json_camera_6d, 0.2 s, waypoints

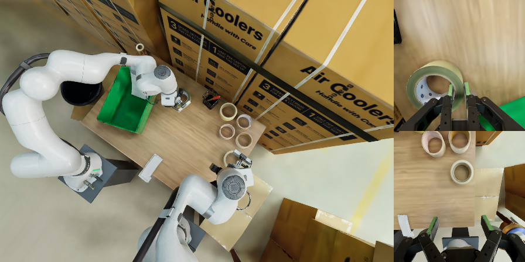R 126 195 934, 6 10 99, 82 56 -10, 85. L -125 -164 1207, 7 25 97, -72 68 -12, 21. Camera 1201, 0 -18 -98
{"right": {"position": [0.126, 0.195, 0.934], "rotation": [0.564, -0.825, 0.046, 0.824, 0.557, -0.102], "gripper": 0.085}, "left": {"position": [-0.125, -0.164, 1.207], "rotation": [0.689, 0.689, -0.225, -0.722, 0.681, -0.124], "gripper": 0.021}}

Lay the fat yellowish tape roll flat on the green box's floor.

{"right": {"position": [0.126, 0.195, 0.933], "rotation": [0.564, -0.825, 0.046, 0.824, 0.557, -0.103], "gripper": 0.086}, "left": {"position": [-0.126, -0.167, 1.178], "rotation": [0.686, 0.688, -0.236, -0.723, 0.679, -0.126], "gripper": 0.000}}
